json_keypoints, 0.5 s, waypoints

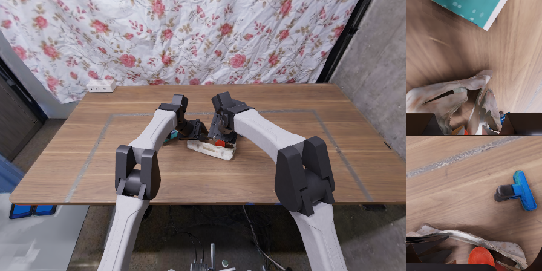R 536 -33 49, 59 4 -81, -22 -96 -20, 55. L 573 17 37, 31 -46 -83, 89 -15 42, 25. Camera 17 30 634, 68 0 -73, -1 -100 -1
{"right": {"points": [464.9, -37.3, 145.8, 543.7, 2.6, 56.4, 527.5, -68.7, 41.4]}, "left": {"points": [535.3, 71.4, 136.8, 593.1, 13.1, 46.4, 552.5, 20.0, 27.4]}}

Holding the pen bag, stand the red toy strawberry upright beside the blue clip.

{"right": {"points": [469.6, -38.1, 125.8, 545.8, 0.6, 33.2, 528.1, -73.1, 19.8]}, "left": {"points": [533.1, 72.6, 133.1, 591.7, 16.4, 41.2, 546.3, 24.5, 21.1]}}
